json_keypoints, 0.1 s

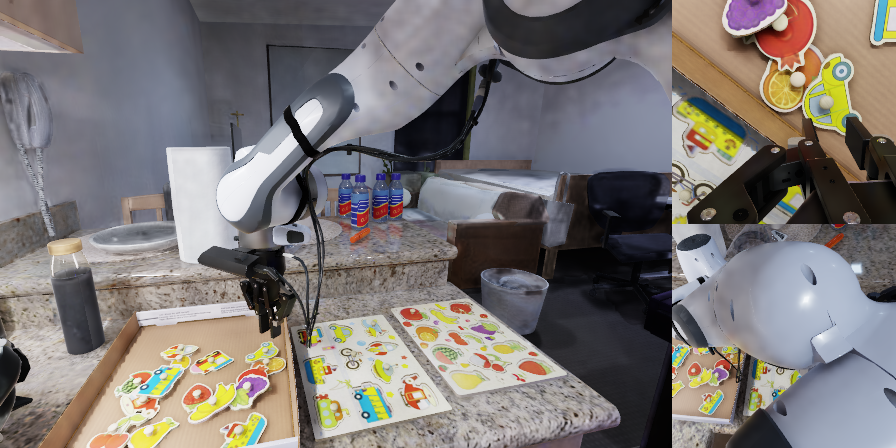R 578 285 59, -5 1 -100, 89 45 -4, 27. Camera 10 421 413, 87 -43 -25, -44 -90 0
{"arm": {"points": [584.4, 283.9, 179.2, 557.4, 273.9, 60.3, 599.2, 295.3, 58.3]}}

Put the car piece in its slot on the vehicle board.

{"arm": {"points": [585.4, 291.0, 149.5, 554.4, 283.3, 31.5, 596.5, 304.4, 28.5]}}
